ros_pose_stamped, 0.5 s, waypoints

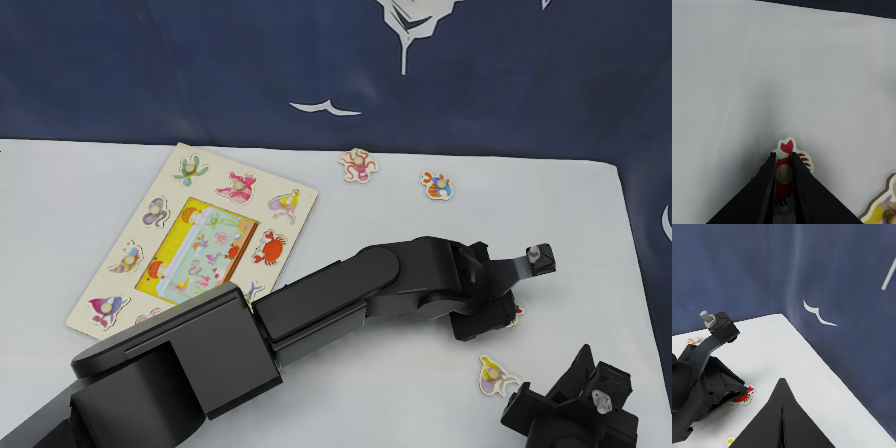R 275 -259 149, 87 -41 -26, -43 -91 0, 0. L 378 -226 20, 10 -67 -74, -99 -17 1, 12. Camera 96 -21 747, 47 1 -88, 3 -100 0
right_pose: {position: {x: 0.2753, y: -0.2589, z: 0.1493}, orientation: {x: 0.773, y: -0.171, z: 0.595, w: 0.135}}
right_gripper: {position: 0.0000}
left_pose: {position: {x: 0.3776, y: -0.2258, z: 0.0204}, orientation: {x: 0.714, y: -0.599, z: 0.274, w: 0.239}}
left_gripper: {position: 0.0119}

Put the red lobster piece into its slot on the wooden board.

right_pose: {position: {x: 0.2753, y: -0.2589, z: 0.1493}, orientation: {x: 0.774, y: -0.171, z: 0.595, w: 0.134}}
left_pose: {position: {x: 0.3789, y: -0.2239, z: 0.0276}, orientation: {x: 0.714, y: -0.600, z: 0.272, w: 0.236}}
left_gripper: {position: 0.0000}
